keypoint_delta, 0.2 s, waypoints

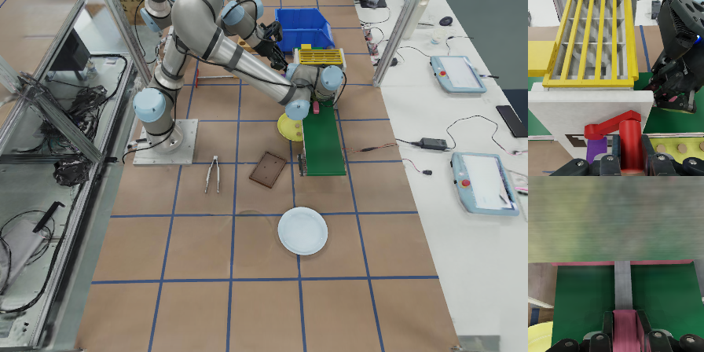R 228 906 910, 0 86 51, 100 0 -1, 25. L 88 767 961, 67 74 0, -1 0 -100, 21. Camera 998, 0 87 50, 100 1 0

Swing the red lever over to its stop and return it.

R501499500523502499474502499 L499523488500500504500500495
